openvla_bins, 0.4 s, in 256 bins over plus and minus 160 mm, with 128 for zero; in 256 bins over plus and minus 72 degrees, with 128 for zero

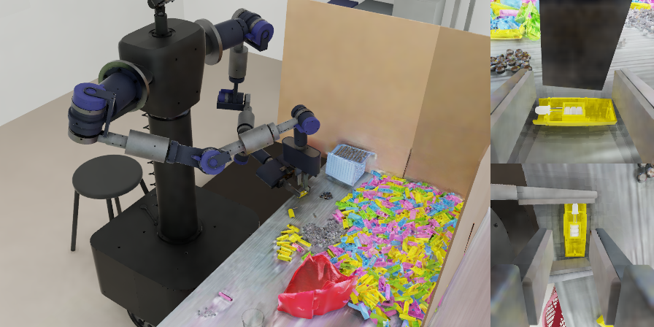R 209 72 2074, 9 78 62, 69 40 -60, 22. L 212 101 2093, 68 59 -44, -72 40 -57, 46. Camera 1287, 0 -83 -56

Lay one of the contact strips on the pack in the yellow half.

123 143 101 136 156 145 72 128 128 128 128 128 128 116
